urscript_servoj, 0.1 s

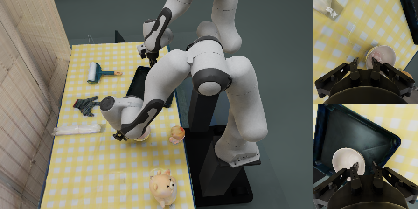R joints 43 4 -54 -159 34 153 -99, 344 -311 57, -3 22 -98, 19 -96 -22, 45. L joints -3 24 -6 -125 -9 138 11, 505 141 53, -19 -11 -97, -83 -52 22, 45. Camera 417 801 1142, -5 -61 -79, -100 8 0
servoj([0.7425, 0.0644, -0.9361, -2.7796, 0.5929, 2.6674, -1.7279]) # right
rq_move(120) # right
servoj([-0.0540, 0.4203, -0.1117, -2.1769, -0.1489, 2.4137, 0.1876]) # left
rq_move(121) # left

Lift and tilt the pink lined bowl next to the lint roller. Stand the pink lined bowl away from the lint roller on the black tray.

servoj([0.7458, 0.0731, -0.9291, -2.7791, 0.6026, 2.6622, -1.7286]) # right
servoj([-0.0520, 0.4059, -0.1146, -2.2021, -0.1523, 2.4274, 0.1949]) # left
rq_move(120) # left
